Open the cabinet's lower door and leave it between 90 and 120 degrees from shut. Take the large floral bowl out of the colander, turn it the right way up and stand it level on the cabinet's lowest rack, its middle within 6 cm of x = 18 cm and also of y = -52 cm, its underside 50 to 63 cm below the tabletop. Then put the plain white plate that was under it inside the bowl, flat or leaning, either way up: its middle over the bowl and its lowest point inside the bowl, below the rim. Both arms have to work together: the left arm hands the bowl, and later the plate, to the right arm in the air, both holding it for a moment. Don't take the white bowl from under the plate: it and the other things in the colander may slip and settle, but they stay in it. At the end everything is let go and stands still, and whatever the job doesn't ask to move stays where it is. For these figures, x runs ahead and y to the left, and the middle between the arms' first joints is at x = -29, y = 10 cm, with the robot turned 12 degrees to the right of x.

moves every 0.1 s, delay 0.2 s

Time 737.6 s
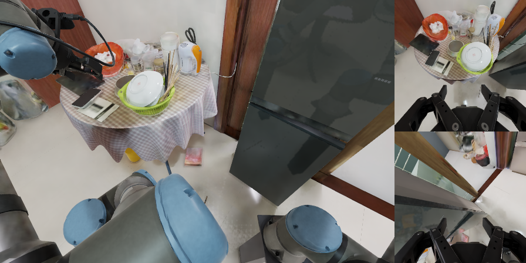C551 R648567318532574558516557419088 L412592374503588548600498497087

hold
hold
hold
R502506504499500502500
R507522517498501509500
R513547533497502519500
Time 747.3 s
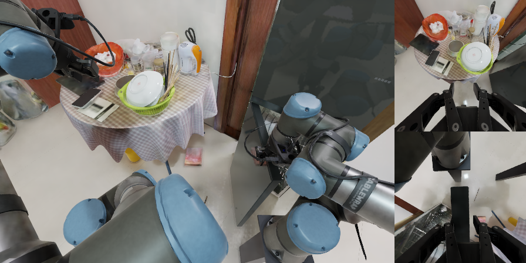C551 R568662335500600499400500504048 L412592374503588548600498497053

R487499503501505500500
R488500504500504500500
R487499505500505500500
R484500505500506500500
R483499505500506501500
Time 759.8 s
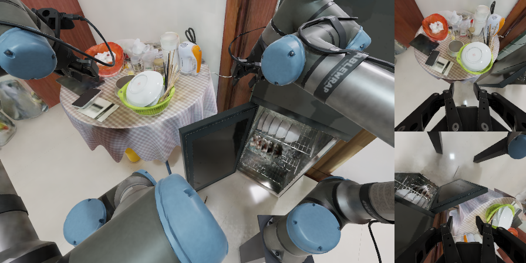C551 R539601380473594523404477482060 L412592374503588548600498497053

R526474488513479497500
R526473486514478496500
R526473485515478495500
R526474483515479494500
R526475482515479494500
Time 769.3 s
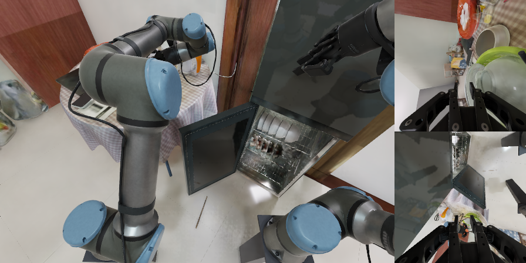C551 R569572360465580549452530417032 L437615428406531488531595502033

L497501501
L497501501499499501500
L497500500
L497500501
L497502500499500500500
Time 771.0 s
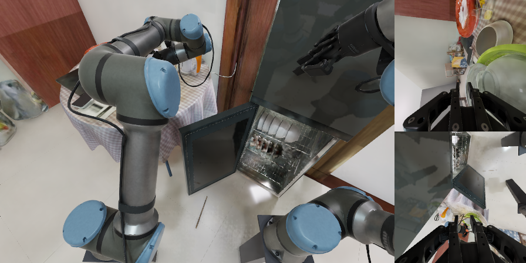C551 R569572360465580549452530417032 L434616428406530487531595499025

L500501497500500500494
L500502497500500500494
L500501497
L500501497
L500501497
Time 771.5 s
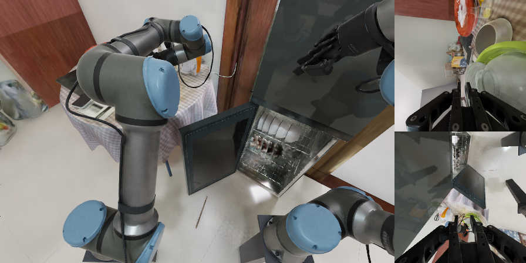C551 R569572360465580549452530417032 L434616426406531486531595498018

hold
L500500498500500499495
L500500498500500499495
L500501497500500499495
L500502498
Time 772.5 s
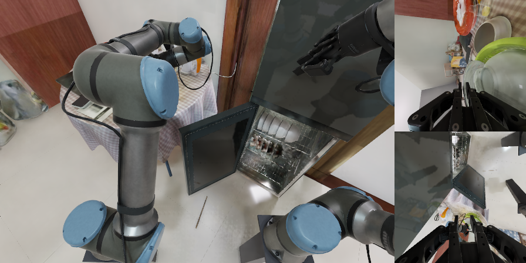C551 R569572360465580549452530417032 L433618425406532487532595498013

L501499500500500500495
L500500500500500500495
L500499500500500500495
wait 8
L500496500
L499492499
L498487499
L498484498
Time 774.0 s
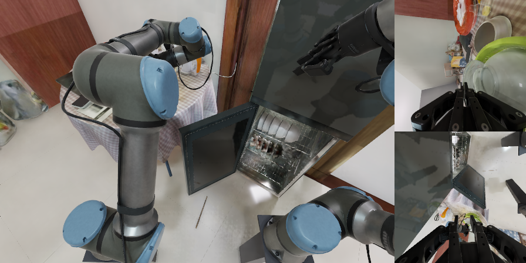C551 R569572360465580549452530417032 L433617424406531486532595497005

L498487499
L498487499
L497486499
L497484499
L497485498
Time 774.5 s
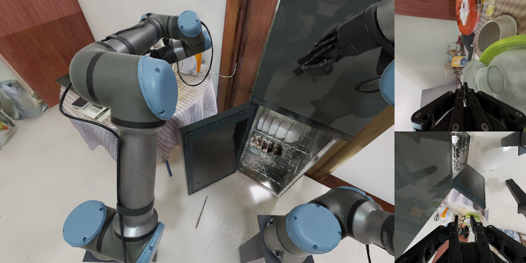C551 R569572360465580549452530417032 L433611424406531486532595497004

L496485498
L496483498
L497488498
L497488498
L496487498
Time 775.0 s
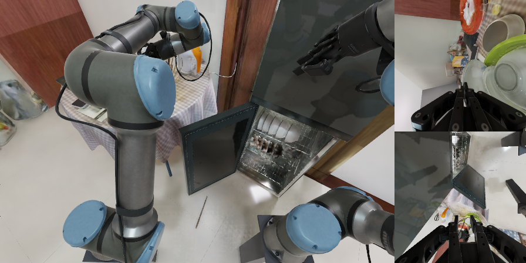C551 R569572360465580549452530417032 L431605423406531487532595497004

L495484498
L497488498
L497488498
L497487498
L496483498
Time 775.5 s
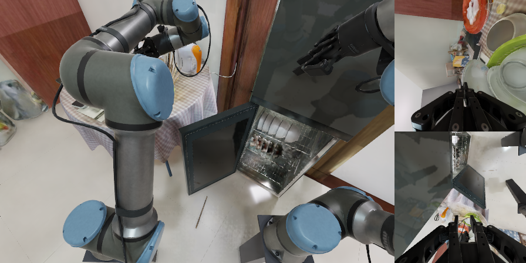C551 R569572360465580549452530417032 L430599422406531487532595497004

L497488498
L497488498
L496488498
L496484498
L497488499
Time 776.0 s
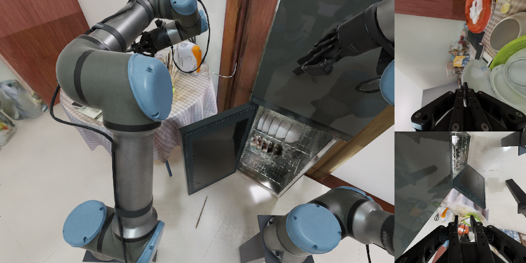C551 R569572360465580549452530417032 L429593421406531487532595497004

L497488499
L496488498
L497490498
L499495499
hold
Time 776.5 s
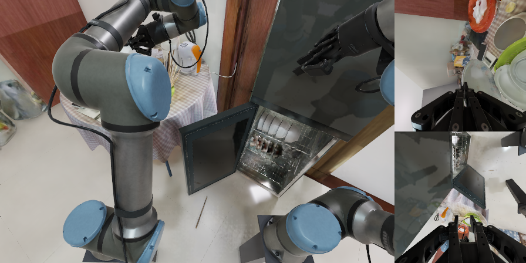C551 R569572360465580549452530417032 L427587420406531487532595497004

hold
hold
hold
L504498497502499498495
L508495494504499497495
L511491492506499497495
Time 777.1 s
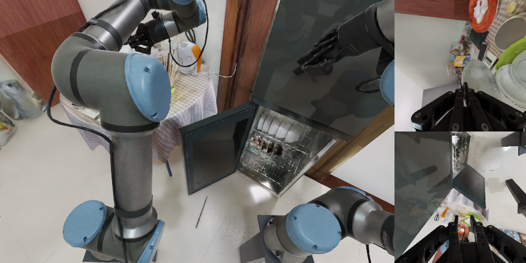C551 R569572360465580549452530417032 L427586420406531487532595498004

L511490492506499497495
L510492492505499497495
L511492492505499497495
L511492492505499497495
L512492492505499497495
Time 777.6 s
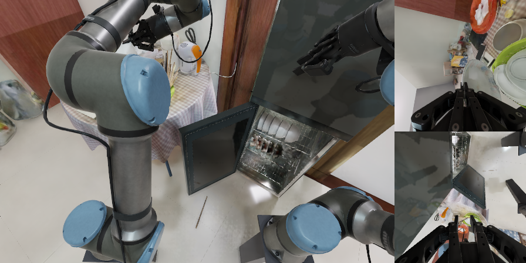C551 R569572360465580549452530417032 L431583417408537488537593506004

L511491491505499496495
L512491491506499496495
L512491491506499496495
L509493494505500498495
L509493494504500498495
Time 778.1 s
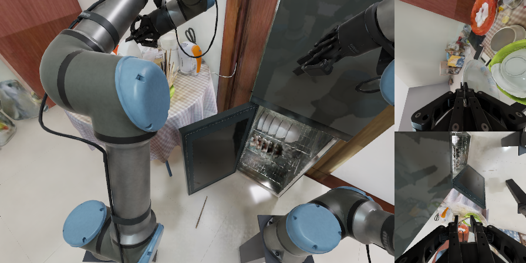C551 R569572360465580549452530417032 L436579413410543490541590513004

L509493493505499497495
L512492491505499496495
L511491490506499496495
L512491491506500496495
L511491491506499496495
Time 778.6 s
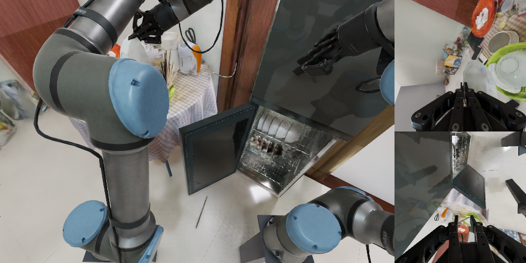C551 R569572360465580549452530417032 L441576410412547492545587520004

L509494493504499497495
L509494493504499497495
L509493492504500496495
L511492491505500495495
L511492490505500495495
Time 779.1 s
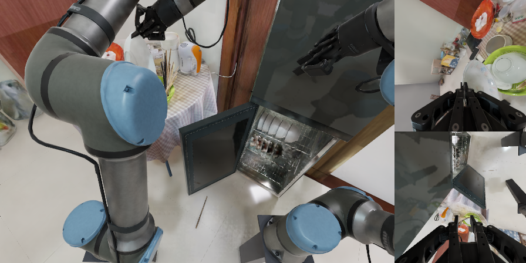C551 R569572360465580549452530417032 L445573406415552495549583527004

L512492490505499496495
L512491490505499496495
L509494493504499497495
L508494493504500496495
L509493492504500496495
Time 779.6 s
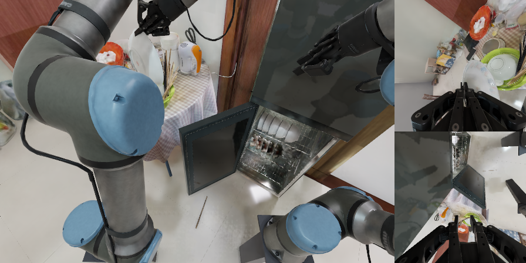C551 R569572360465580549452530417032 L450569402419558499554577534004

L511492490504500495495
L511492490505499496495
L511491491505499495495
L511491491505500495495
L509494493504500496495
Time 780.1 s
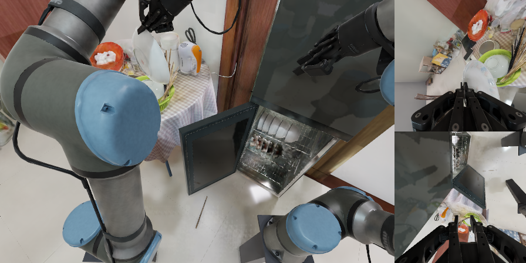C551 R569572360465580549452530417032 L454566398422563502559571539004

L508494492504500497495
L509494492504499496495
L511492490504500495495
L511492490505500495495
L511492490505500495495
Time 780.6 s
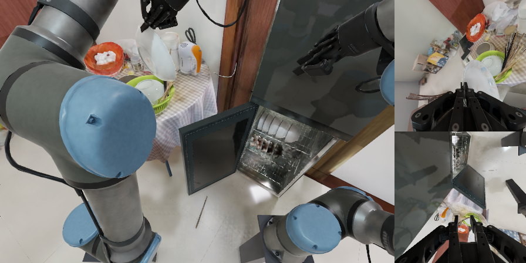C551 R569572360465580549452530417032 L459562395427568506563564544004

L511492490505500495495
L509494493503500496495
L508493492503500496495
L509492492503500496495
L511491490504500495495
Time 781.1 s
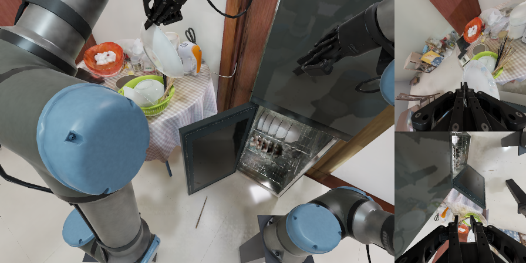C551 R569572360465580549452530417032 L463559391432572511567557547004

L511491490504500495495
L510492490504500494495
L510491490504500494495
L508493493504500496495
L508493492504500496495
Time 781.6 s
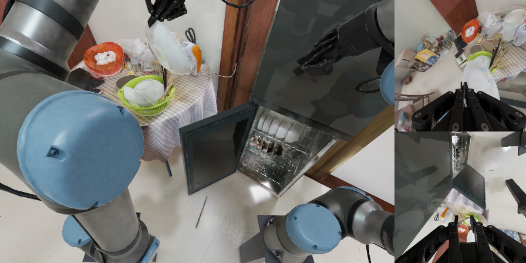C551 R569572360465580549452530417032 L467555386437576515571549550004

L509493492504500496495
L510492489503500495495
L510492490503500495495
L509491489504500494495
L510491490504500494495
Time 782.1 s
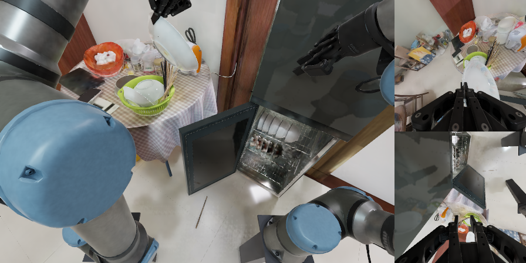C551 R569572360465580549452530417032 L471552383442579519574542553004

L508493492503500496495
L508493492502500496495
L508492491503501495495
L510491489504501494495
L510492490504501495495
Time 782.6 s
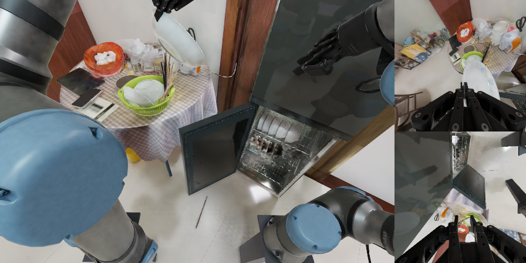C551 R569572360465580549452530417032 L475549379448582523577534554004

L509493491503500496495
L505496495502500497495
L502497498
hold
hold
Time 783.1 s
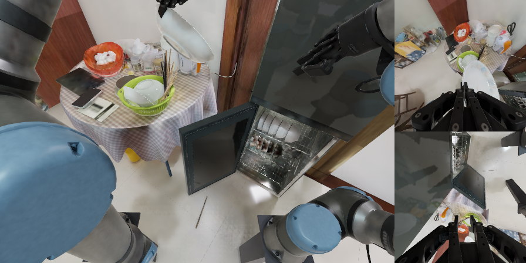C551 R569572360465580549452530417032 L478545375454584527579526555004

hold
L512506502498502497495
L542519506495508489495
L582532510492516479495
L613538509491524472495
L624535505491527471495
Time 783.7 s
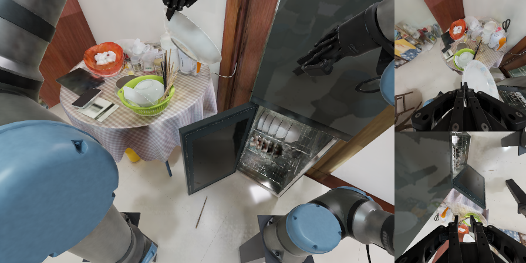C551 R569572360465580549452530417032 L487549376463589527585520550004

L612525500493526474495
L578514498496518482495
L536505498499509491495
L509503500499502498495
hold
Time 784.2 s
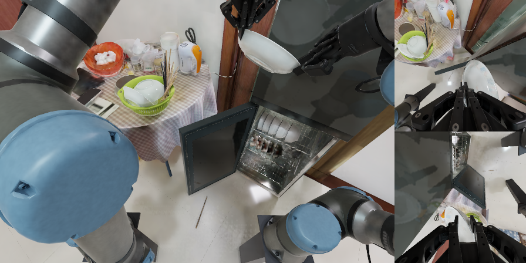C551 R569572360465580549452530417032 L532560377508597522598488516004

hold
hold
hold
R492490494500500506500
R478471483499499517500
R472463478499499522500
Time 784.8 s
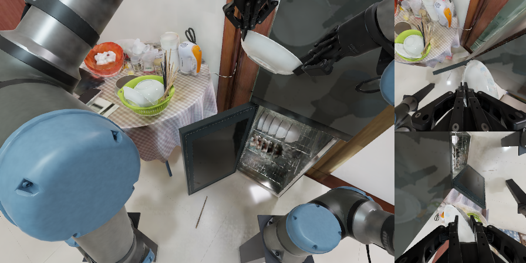C551 R568572360465580549452530417032 L533561377509597521598488515004

R482475485499499515500
R495492495500500505500
hold
hold
hold
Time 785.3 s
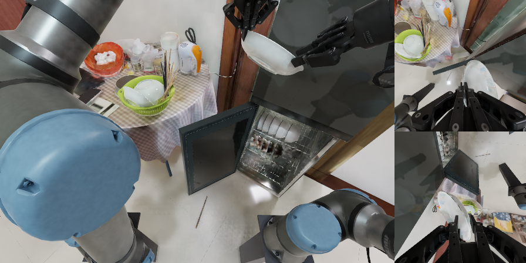C551 R561563354449571548448518417032 L534561378509597521598487515004

hold
R489488500498500506500
R471465500496499516500
R464454500495498521500
R477470500497499513500
R493491500498500504500
hold
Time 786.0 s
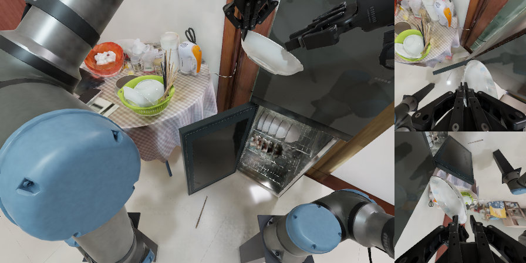C551 R553552354436563544447506415032 L534561378509597521598487515004

hold
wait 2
R498504502
R496507503
R494510504501501500500
R495508503
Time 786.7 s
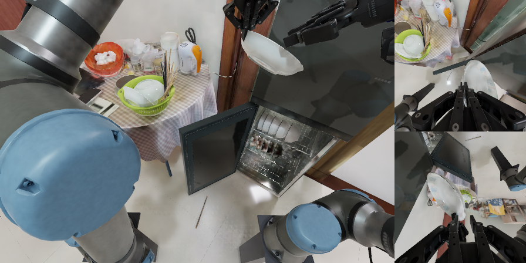C551 R551551354436563544447504416032 L534561378509597521598487515004

R495507502
R496507502
R495507502
R496506502
R496505502
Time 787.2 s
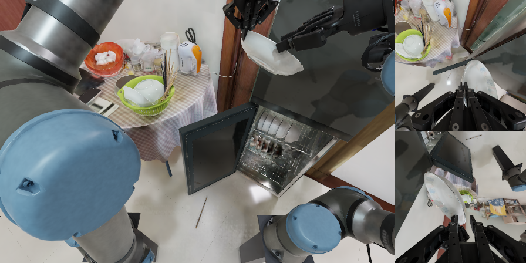C551 R549555356436563545446505416032 L534561378509597521598487515004

R497505502500501500500
R498505502
R498504501
R498503500
R498503500
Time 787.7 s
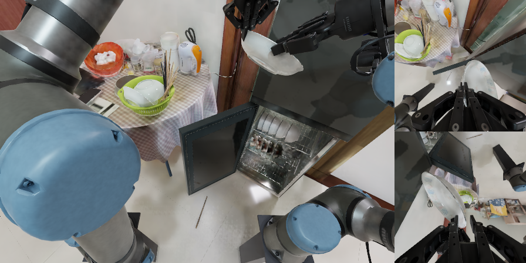C551 R547557357436563545445505417032 L534561378509597521598487515004

R498503501
R499503501
R498503501
R499503501
R498503501
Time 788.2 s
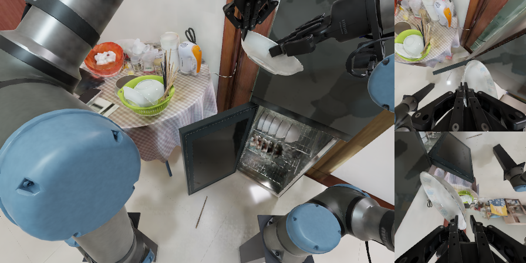C551 R547558357436563545445505417032 L534561378509597521598487515004

R499503501500501501500
R498503501
R499502500
R498502500
R499503500
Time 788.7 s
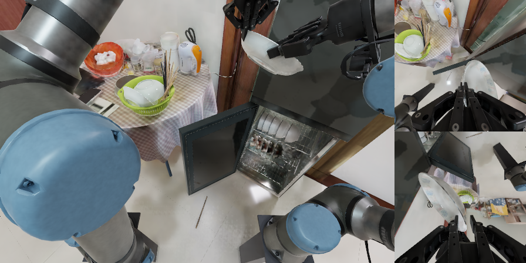C551 R546559358436562546444504417032 L534561378509597521598487515004

R499503501
R499502500
R499502500
R499501500500500500468
R500501500501500500468
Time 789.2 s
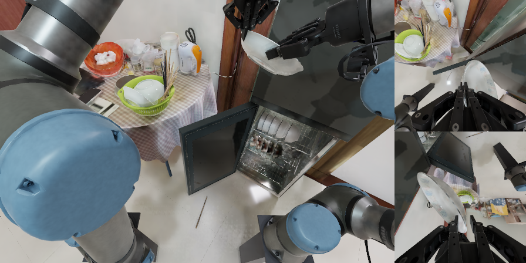C551 R546560358436562546444504417032 L534561378509597521598487515004

R500500500501500500468
R500500500500500500483
R500500500500500500494
R500500500500500500494
R500500500500500500494
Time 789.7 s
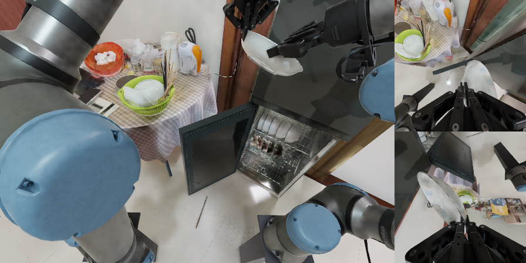C551 R545561358436562546444504417006 L534561377509597521598487515004

hold
hold
hold
hold
hold
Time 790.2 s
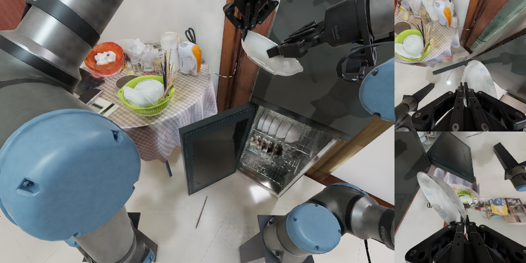C551 R545561358436562546444504417006 L534561377509597521598487515004

hold
hold
hold
L500500500500500500514
L500500500500500500507
L500500500500500500507
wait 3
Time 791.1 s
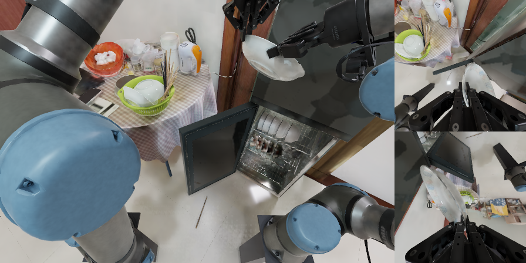C551 R545561358436562546444504417006 L534561378509597521598487515012

hold
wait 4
L500497500500500500514
L500495501500500500514
L499490502500500500518
L498487503500500500506
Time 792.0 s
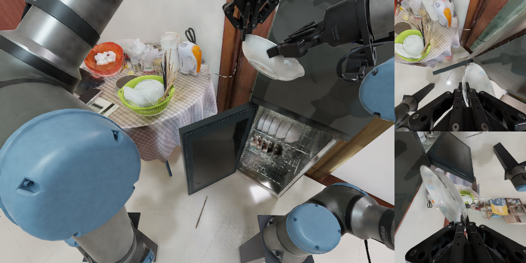C551 R545561358436562546444504417006 L534560378509597521598487515011

L498484504500500500505
L498487504
L498488504
L498487503
L498487503
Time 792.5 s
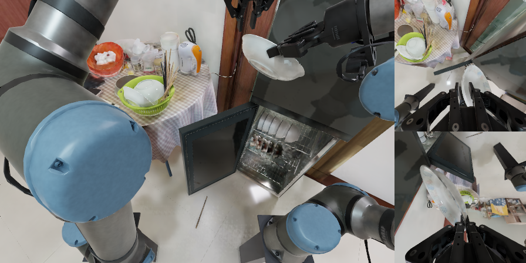C551 R545561358436562546444504417006 L533554379509597522598487515030

L499492502
L500498501
hold
hold
hold
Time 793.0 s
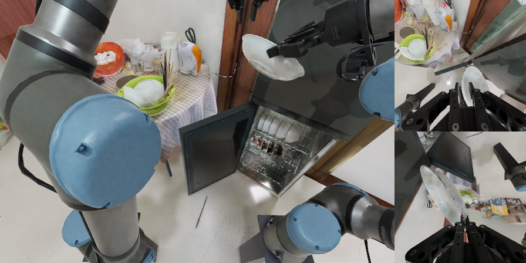C551 R545561358436562546444504417006 L532550380509597522598487515030

L491509509499498502500
L465532534495489507500
L424564563489478513500
L381591580484467518500
L412565552488477512500
L395571543486474513500
